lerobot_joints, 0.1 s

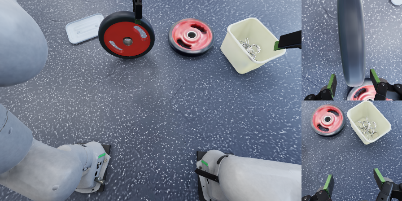R joints -4 -64 -8 -160 -4 127 -6, 350 -371 414, 51 -1 -86, -1 -100 1, 87. L joints -16 23 -5 -87 9 105 -125, 625 105 277, -4 14 -99, 98 21 -1, 75. Camera 70 -12 717, 33 5 -94, 7 -100 -3
{"right_j1.pos": -3.8, "right_j2.pos": -63.9, "right_j3.pos": -8.2, "right_j4.pos": -160.1, "right_j5.pos": -3.8, "right_j6.pos": 127.0, "right_j7.pos": -6.3, "right_grip.pos": 100, "left_j1.pos": -16.1, "left_j2.pos": 23.4, "left_j3.pos": -5.3, "left_j4.pos": -86.8, "left_j5.pos": 9.3, "left_j6.pos": 104.9, "left_j7.pos": -124.8, "left_grip.pos": 85}

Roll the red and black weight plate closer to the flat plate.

{"right_j1.pos": -3.8, "right_j2.pos": -63.9, "right_j3.pos": -8.2, "right_j4.pos": -160.1, "right_j5.pos": -3.8, "right_j6.pos": 127.0, "right_j7.pos": -6.3, "right_grip.pos": 100, "left_j1.pos": -12.1, "left_j2.pos": 17.8, "left_j3.pos": -5.6, "left_j4.pos": -94.5, "left_j5.pos": 4.2, "left_j6.pos": 110.7, "left_j7.pos": -119.9, "left_grip.pos": 85}
